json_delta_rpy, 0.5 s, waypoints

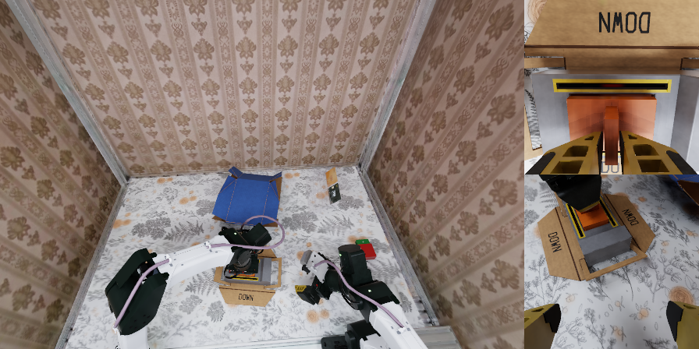R 185 -177 121, 42 67 -61, 85 -53 0, 80. L 247 12 65, 19 -2 -98, -14 -99 0, 13. Camera -89 -35 896, 67 -4 -74, -7 -100 -1

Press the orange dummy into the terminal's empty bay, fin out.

{"right": {"position": {"x": 0.0, "y": 0.0, "z": 0.1}, "rotation": {"roll": -0.4, "pitch": 0.7, "yaw": 0.1}, "grip": 0.86}, "left": {"position": {"x": 3.7, "y": -4.3, "z": -8.0}, "rotation": {"roll": 1.3, "pitch": 10.1, "yaw": -0.2}}}
